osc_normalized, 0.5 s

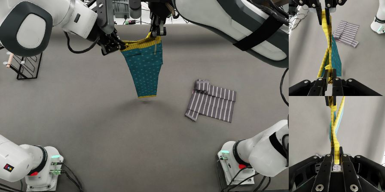R 349 -53 600, 12 12 -99, 99 9 13, 12. L 332 58 560, 15 -55 -82, -99 -9 -12, 12. Camera -66 -7 1043, 39 -2 -92, -3 -100 1

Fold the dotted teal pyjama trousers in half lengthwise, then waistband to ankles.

[0.000, 0.000, 0.000, 0.000, 0.000, 0.000, 0.99, 0.000, 0.000, 0.000, 0.000, 0.000, 0.000, 1.00]
